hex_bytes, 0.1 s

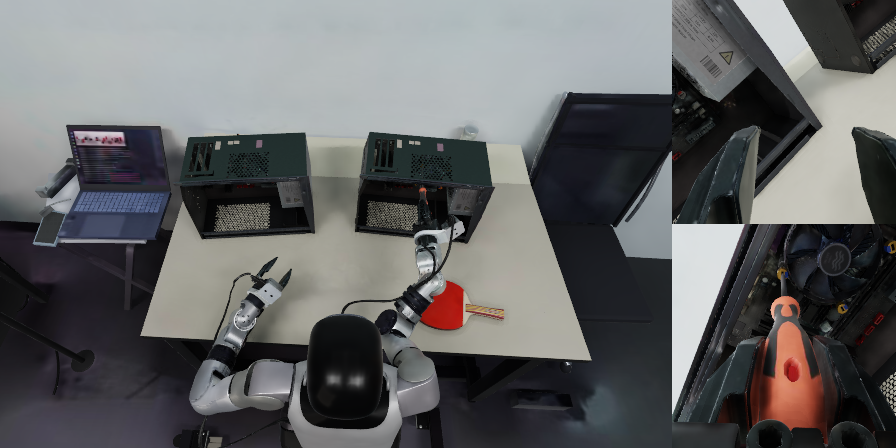R 241 816 623, 6 3 100, 44 90 -5, 22. L -135 923 500, 52 0 86, 70 57 -43, 44. Camera 1047, 1 82 57, 100 -1 0

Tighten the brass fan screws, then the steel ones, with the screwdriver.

7FD7FC7F88018007DDFFF8008008008008008006EC
